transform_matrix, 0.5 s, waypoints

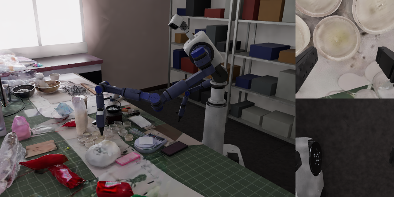R 270 -432 -267, 24 -2 -97, -1 -100 2, 82. L 720 559 55, 0 -1 -100, 24 -97 1, 60. Base. Head 26 61. Camera 178 2027 839, 16 -93 -34, -99 -17 0
right matrix: 0.972 -0.014 0.236 0.270 -0.010 -1.000 -0.021 -0.432 0.237 0.018 -0.971 -0.267; gripper: 0.082
left matrix: 0.970 0.245 -0.001 0.720 0.245 -0.970 -0.009 0.559 -0.003 0.008 -1.000 0.055; gripper: 0.060
base: 0.000 0.000 0.000
head: 0.454 1.063

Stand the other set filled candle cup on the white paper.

right matrix: 0.971 -0.014 0.238 0.270 -0.010 -1.000 -0.021 -0.432 0.238 0.018 -0.971 -0.267; gripper: 0.081
left matrix: 0.925 0.379 0.000 0.716 0.379 -0.925 -0.004 0.562 -0.002 0.003 -1.000 0.056
head: 0.452 1.062
